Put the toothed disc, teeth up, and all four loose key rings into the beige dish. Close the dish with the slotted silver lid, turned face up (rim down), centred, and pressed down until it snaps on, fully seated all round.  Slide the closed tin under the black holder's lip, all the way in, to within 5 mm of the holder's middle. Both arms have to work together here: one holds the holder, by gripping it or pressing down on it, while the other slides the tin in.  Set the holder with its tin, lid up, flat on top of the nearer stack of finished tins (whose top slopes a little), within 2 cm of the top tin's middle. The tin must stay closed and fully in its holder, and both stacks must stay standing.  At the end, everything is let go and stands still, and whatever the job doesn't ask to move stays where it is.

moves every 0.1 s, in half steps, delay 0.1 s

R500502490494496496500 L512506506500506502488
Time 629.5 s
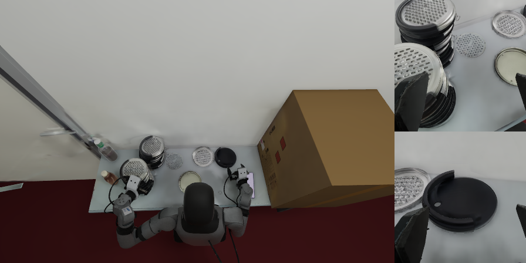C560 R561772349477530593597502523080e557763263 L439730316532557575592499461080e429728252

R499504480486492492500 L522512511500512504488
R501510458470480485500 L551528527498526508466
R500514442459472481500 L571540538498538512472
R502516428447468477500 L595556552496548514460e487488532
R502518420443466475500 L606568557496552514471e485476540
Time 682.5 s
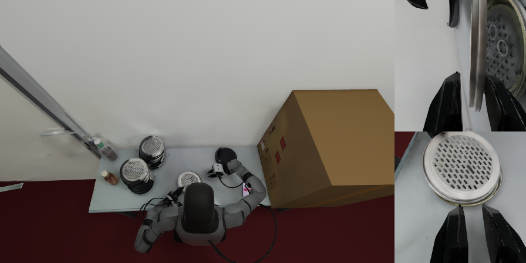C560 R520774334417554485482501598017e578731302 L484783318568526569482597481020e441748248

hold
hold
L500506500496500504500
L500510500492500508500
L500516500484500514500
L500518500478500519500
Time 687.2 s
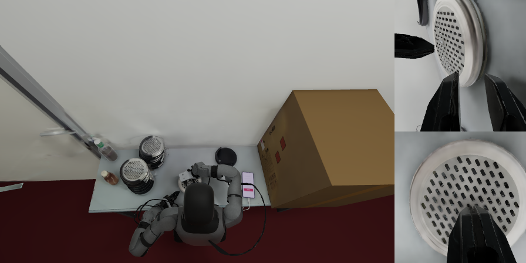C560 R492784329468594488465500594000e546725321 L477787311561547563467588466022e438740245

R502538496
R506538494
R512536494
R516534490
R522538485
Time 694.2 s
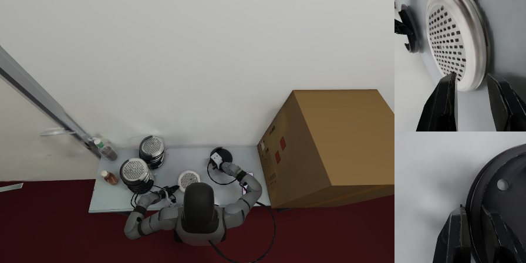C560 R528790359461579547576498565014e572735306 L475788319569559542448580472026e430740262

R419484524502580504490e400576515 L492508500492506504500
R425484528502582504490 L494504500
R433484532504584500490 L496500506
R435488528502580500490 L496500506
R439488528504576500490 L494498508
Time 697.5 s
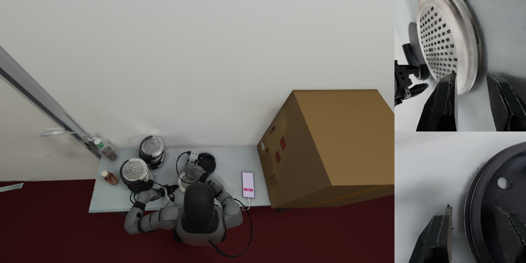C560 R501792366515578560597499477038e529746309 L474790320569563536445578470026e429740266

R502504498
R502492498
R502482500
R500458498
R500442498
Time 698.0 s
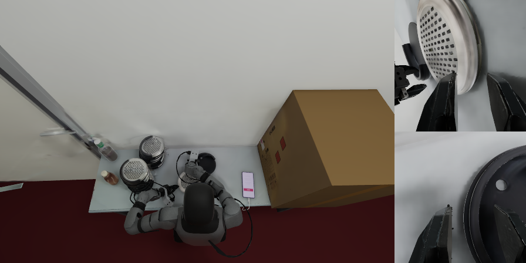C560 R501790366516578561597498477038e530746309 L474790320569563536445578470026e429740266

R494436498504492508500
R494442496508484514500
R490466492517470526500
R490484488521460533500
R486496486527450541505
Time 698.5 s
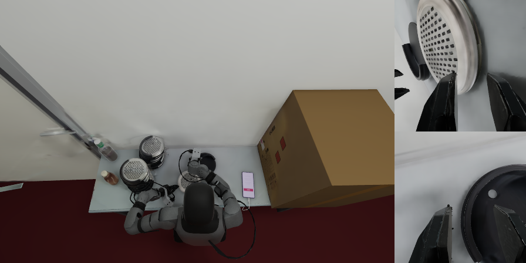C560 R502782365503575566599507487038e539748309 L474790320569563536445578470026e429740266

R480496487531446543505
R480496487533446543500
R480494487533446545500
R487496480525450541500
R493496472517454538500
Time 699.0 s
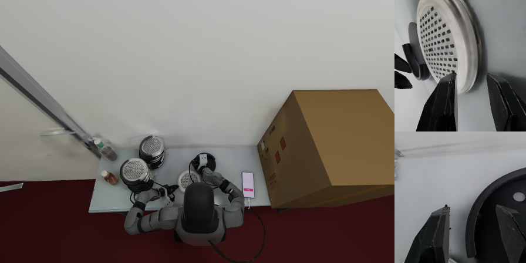C560 R501784361455555570589535529042e557754300 L474790320569563536445578470026e429740266

R507498448493464528500e543500467
R518502425472470519500e547494469
R524496407456476509500
R521490401448480505500
R516492418454488503500
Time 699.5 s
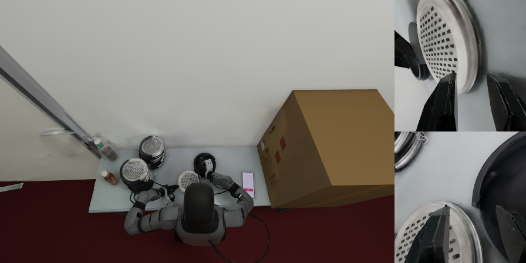C560 R504786347433555549574552543042e567752294 L474790320569563536445578470026e429740266

R510492438464492503500
R505492470480498503500
R506492490492500502500
R504494502
R504494506
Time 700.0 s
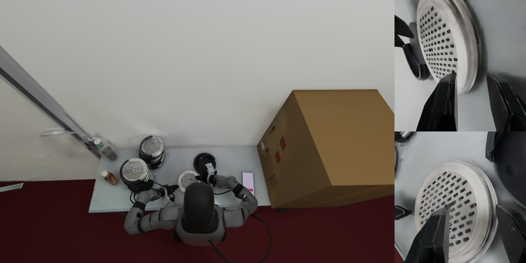C560 R505786336430563533572559537042e571750293 L474790320569563536445578470026e429740266

R504494506
R504494506
R504496504
R502496502
hold
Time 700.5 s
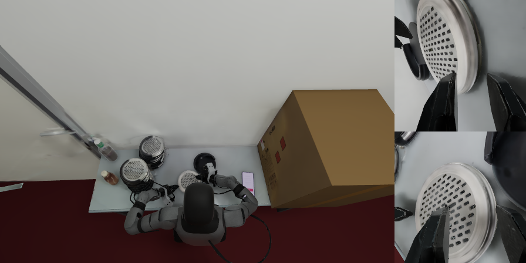C560 R506785337430563534571560537042e572750292 L474790320569563536445578470026e429740266

hold
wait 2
R500508502
R500514502
R500528506
R498536504
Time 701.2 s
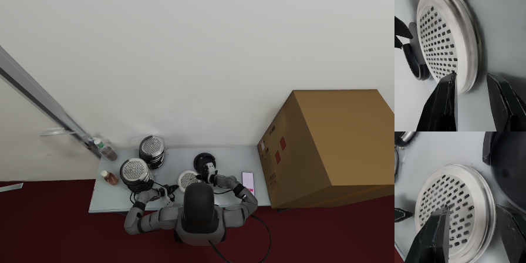C560 R506786337430562534571560536042e571750292 L474790320569563536445578470026e429740266

R498534504 L506506502
R498530504 L512510506
R492518498 L522516509
R488510494 L526522509
R484504490 L522518507
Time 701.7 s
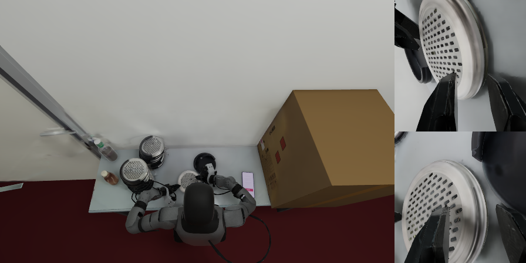C560 R505791338430563534571560536042e570751292 L477791321570562536445578471026e430742267

R482504488 L516512504
R484502488 L508506500
R488502488 L506504500
R488502488 L506500500500500498486
R488502488 L506500500500500498486
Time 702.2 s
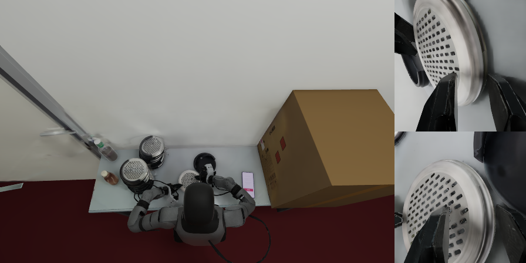C560 R505792338431563536573559535042e569752292 L479793322568564535443577470025e431744269

R488502488 L508498500502500496490
R488502488498496502500 L508498500502500496492
R490502488496496502500 L508498500502500496493
R490502488496496502500 L506498500500500496493
R490496488496496502500 L506494500
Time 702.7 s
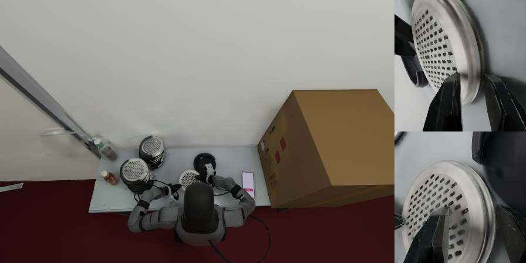C560 R505792339432563537573558535043e569752292 L479793322568564536443577470020e431744268

R492490488496496502500 L506488500
R492480488496496502500 L504478500
R490468490498496504500 L504470502
R490464496500496506500 L504466506
R490464502502498508500 L506468508506498496504
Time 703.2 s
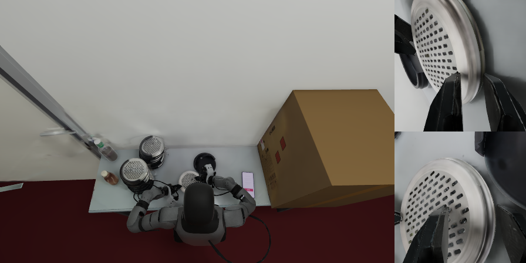C560 R505791337433566535574558535043e569752292 L479791321568565534443576469019e430743268

R488472502502498508500e494506498 L506478508504498496500
R488478502502498508500e492508496 L506484508
R488482502502498508500 L504486508
R488484500502498506500 L506488508
R488486500500498506500 L504488508
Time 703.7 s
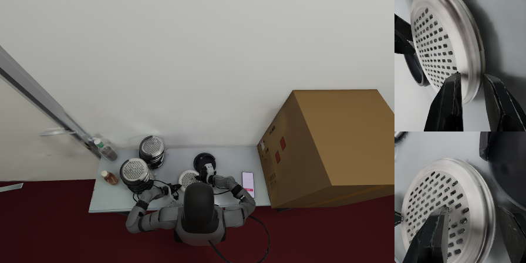C560 R505788337433565535574558535044e569752292 L479789321568565534443576469019e430742268

R488486500500498506500 L504488508
R488488498500498508500 L504490506
R490490498500498506500 L504492504
R490490498500498506500 L504492504
R490492496500498506500 L506492504
R490492496 L506492504
R490492496 L504492504
R490492496 L504492504
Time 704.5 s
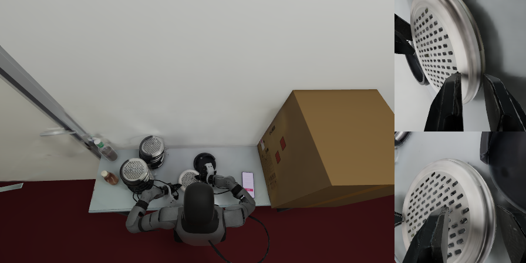C560 R505788338433565535574558535044e569752292 L479789321568565535443576469019e430742268

R490492496 L504492504
R490492496 L506492502
R490492496 L504492504
R490492496 L504492504
R490492496 L504494502
R498494492 L514496502
R506494490 L526498499
R526494489 L546498499
R540492489 L560496500
R558490496500496506500 L578496504
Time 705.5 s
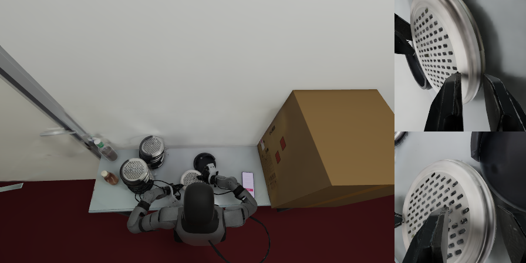C560 R509788337433565536574558534044e572751290 L483789321568565535444576469019e431745268

R568490502500496506500 L588496510
R570492514498496506500 L589496522
R567494524498496506500e516478502 L585498532
R559496540496496506500e505482520 L577500548502502500500
R553494553496496506500 L572500558
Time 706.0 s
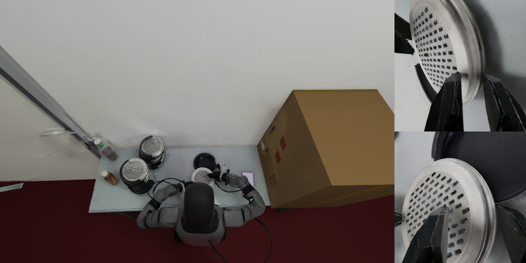C560 R526787342434565538575557535044e579744289 L500789326568565536443576470019e439755274

R541496551496496506500 L560500558
R531500543494498508500 L549504551
R517500532494498508500 L533504539
R507498524496498508500 L523502531
R496498510496496506500 L516498516
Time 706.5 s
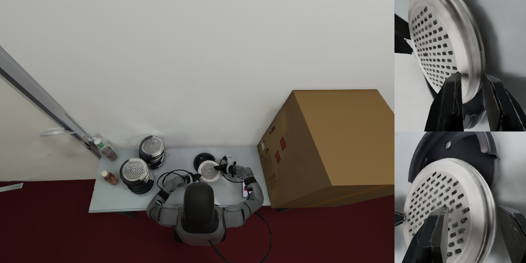C560 R536787353433565537575557534044e577741296 L509789338567565535443576470018e447760286

R494496502498496506500 L514496508
R490494498498498506500 L512492504
R490490500 L512492504502504496500
R490490500 L512490504502504496500
R490490500500498506500 L512490504502502496500
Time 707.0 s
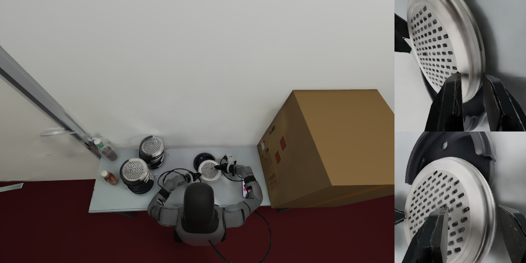C560 R536788353433565536574558534044e576741298 L510790339567566535442576469018e448760287

R490488500500498506500 L512490504504502496500
R490490500500498506500 L512490504504502496500
R488488500500498506500 L512490504504502496500
R488488500500498506500 L512490504504502496500
R488490500500498506500 L512490504
R490488500500498508500 L512490504504502496500
R490488500500498508500 L512490504504502496500
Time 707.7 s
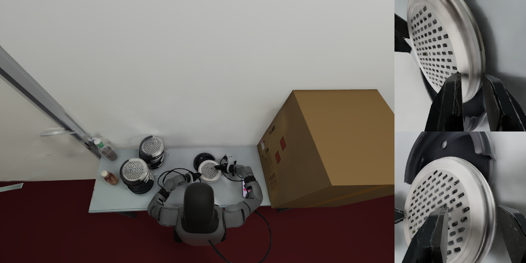C560 R536788353433565536575558534044e576741298 L510790339567566534442575469018e448760288

R486494504500498508500 L510494506504502496500
R484500506500498508500 L508500508504502496500
R486506506500498506500 L508504508
R488506504 L510504508506502496500
R494506504 L508500504504502498514
R500506504 L504500500504502498509
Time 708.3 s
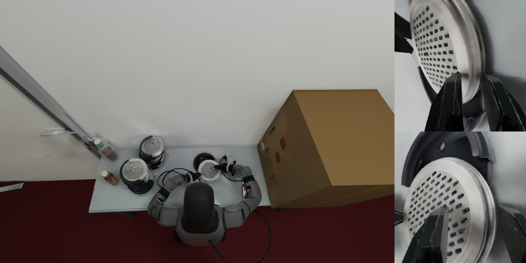C560 R536790355433564536574558534044e575741298 L509791340568564535443577470020e448760288

R518506504502496502500 L492496494502502500506
R536508505504496496500 L482494488
R555510479516492482479 L480474489
R581512458527494463480 L482458492502502504500
R574502440543488451492 L476462517508502516490
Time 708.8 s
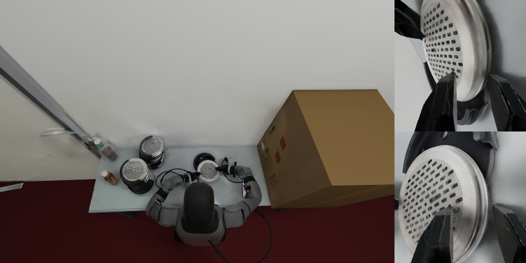C560 R538791350429562532570559540032e576741296 L508788339570562536445579471028e446758287

R556500434549488443500 L473476539513502526490
R510498438550484441521 L466498567519502536485
R476500441550484441521 L460516581523500543490
R465502455541486451515 L460530569517500542495
R477502469533492459500 L465528551513500534500
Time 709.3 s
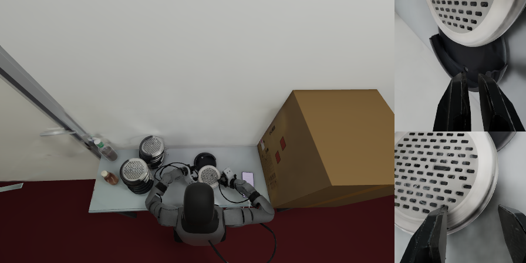C560 R538791334445570545575519563047e585737279 L503782350559568543432571483010e445755295

R504506488519498471500 L479522525507500520500
R516508498510502482500e498506490 L486516510502500514500
R526510505504506488500e500504492 L490510504500500508500
R528510507502506488500 L490508504500498508500
R530510507502506488500 L490506504500498506500
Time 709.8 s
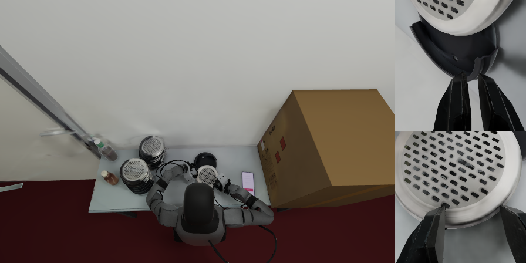C560 R533791330450570550574505567050e585739276 L501785355553571546425565486010e447753298

R530510507502506488500 L492504504500498506500
R528510507502506488500 L494504502
R526510507502506490500 L494504502
R520508505502504492500
R514506502500502494500
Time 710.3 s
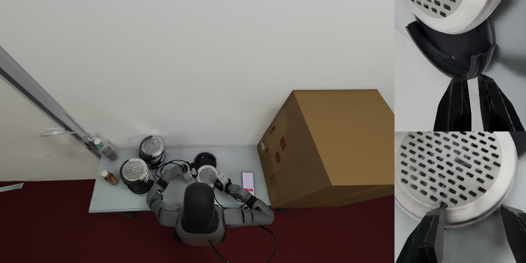C560 R534790331451571551574502567051e585739276 L500785355551572546424563486010e447753298

R512506500
R512506500
R510506500
R510506500
R510506500
R510506500
R510506500
R510506500
R510506500
R510506500
R508502500 L500500504500504500500
R506496500 L500500506500508500500
R498490490498506496500 L500502512500514500500
R489486480498510498500 L498504514500518500500
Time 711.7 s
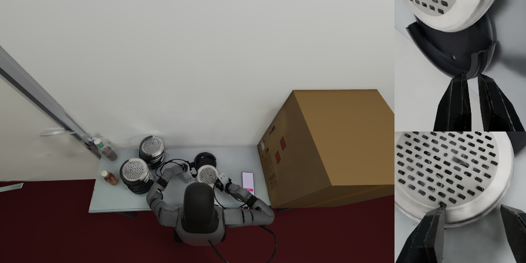C560 R536790331454572552575500566051e585739276 L500785356552572545423563488010e447752300

R477486463498514502500 L498506512498516500500
R465488449500518504500 L496508508498514500500
R459488449502532506500 L498506502498508500500
R453484455504542508500 L498504500
R463496467502538508500
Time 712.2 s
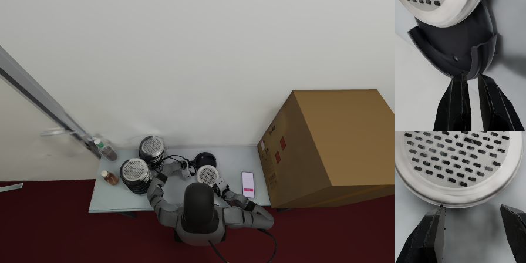C560 R534790323468574559586497551051e584741271 L500786358557573539422563496010e448749304

R471506475502528506500
R482512486502514506500
R484510494504504508500
R488504500502500506500
R482496500502498508500
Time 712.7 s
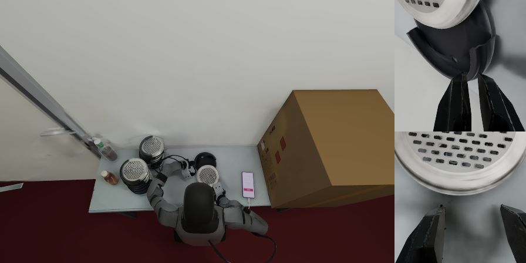C560 R532794318478574563593496537051e579748265 L500786358557573539422563496010e448749304

R480492501502498510500
R482490498502498510500
R482490500502500510500
R482490498500498508500
R484492498500498508500
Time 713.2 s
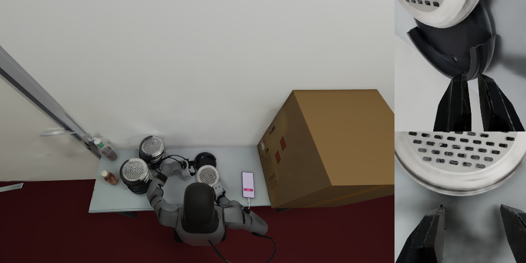C560 R531794319477574564593497537051e579748265 L500786358557573539422563496010e448749304

R488494498
R494496500
hold
hold
hold
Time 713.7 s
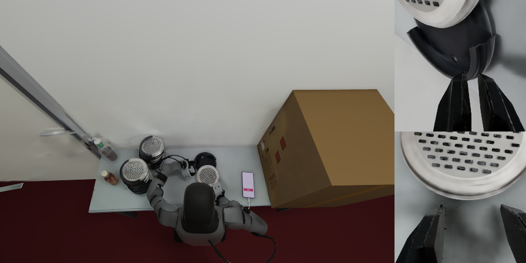C560 R529793319475572564593499537051e578749265 L500786358557573539422563496010e448749304

hold
L500508500
L500514502
R498502502500502498500 L500524502
R496506504 L500528500
R490510508500506498500 L498524500
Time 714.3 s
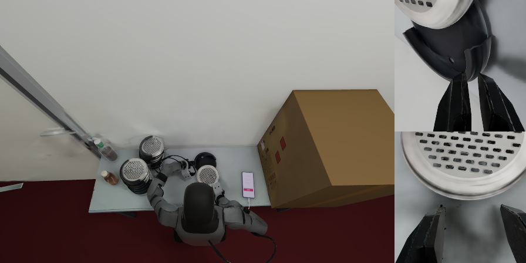C560 R529792319475572564593500537051e578749266 L500788359557572539423563496010e448749304

R488516508500506498500 L496520498
R490512518500508498500 L498514496
R497506524498508498500 L500510496
R501500534498508498500 L500510496
R503498536498508500500 L500510494
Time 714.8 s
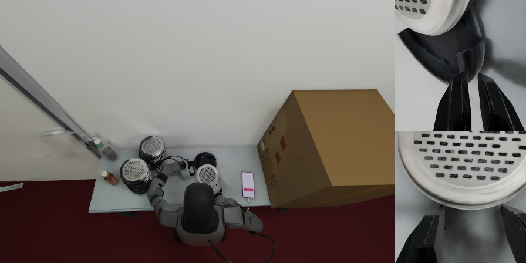C560 R526794322478572565594500533051e575753268 L499790359557572540423563497010e448749304

R509498540500504498500 L500510494
R513500540 L500510494
R513500534500498498500 L500510494
R513502528 L500510494
R508500518 L500508494
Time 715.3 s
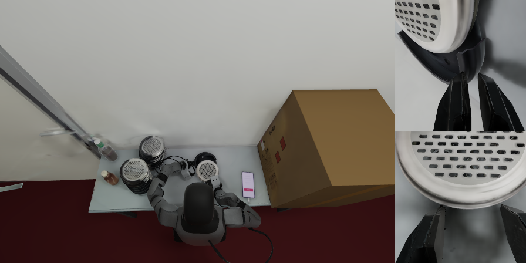C560 R527793330478573565595500532051e574754273 L499790359557571540423564496010e448749304

R506498512 L500508494
R506498506 L500508494
R504498506 L500506494
R504498506 L500506496
R504498506 L500506496
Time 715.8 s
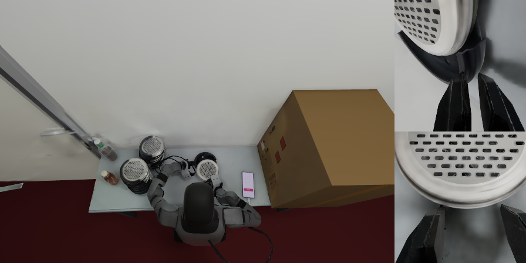C560 R528794331478573565595500532051e574754274 L499790359558571540423564496010e448749304

R502498506 L500506496
R502500506 L500506496
R502500504 L500506496
L500506496
L500506496
L500506496
L498506496
R498498508 L500506496
R498498516 L500506496
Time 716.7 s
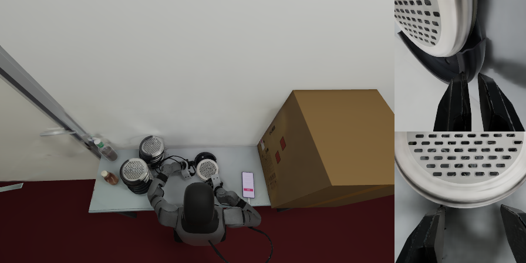C560 R528793331479573565595499532051e574754275 L499790359558571540423564496010e448749304

R495498528500498500500 L498506496
R493498534500496500500 L498506496
R489500540498494500500 L498506496
R487502540498494500500 L498506496
R485502538498494500500 L498506496
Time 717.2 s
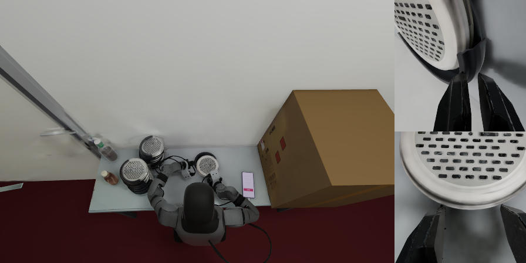C560 R527792339477572565594499534051e572754281 L499790359558571540424564496010e448750304

R487504534 L498506496
R489504526 L498506496
R491504520498498500500 L498506496
R494502512 L498506496
R494498508 L498506496
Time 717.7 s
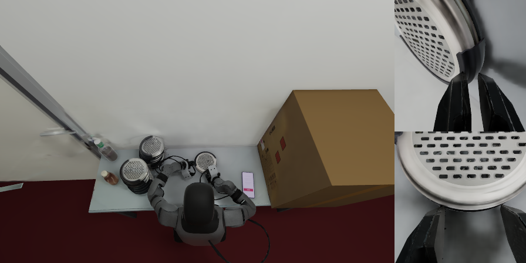C560 R525793345476573564593499536051e570754287 L499790360558571541424564496010e448750304

R496494500 L500500496
R498494494 L504494498
R502492486 L506496498498500502523
R507492480 L508498498498500500523
R510490482 L512494500500502496514
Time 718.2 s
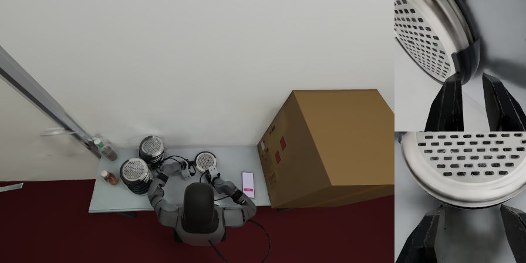C560 R525793343475573564593500537051e570754286 L499791359555574540421562495024e449750304

R506488488 L514488504502502494500
R502490494 L510488506504500494500
R502496496 L510488506504500494500
L510486506504500494500
L510486506
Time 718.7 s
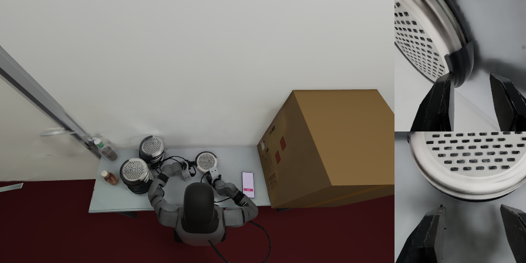C560 R526791341474572564593500537051e572753284 L499792359555574539422562494032e449750304

L508488506
L506488506
L502488506
L502490506
L500492506
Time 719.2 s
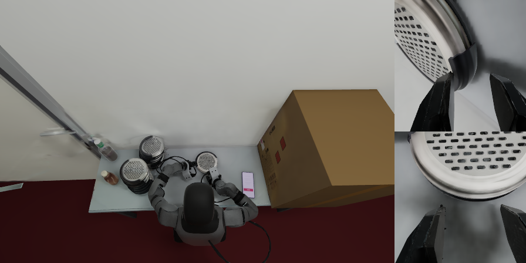C560 R526792341475572564593500537051e572753284 L501791358557573538422563496032e449750304

L498494506
L498494506
L498496504
L498498504
hold
hold
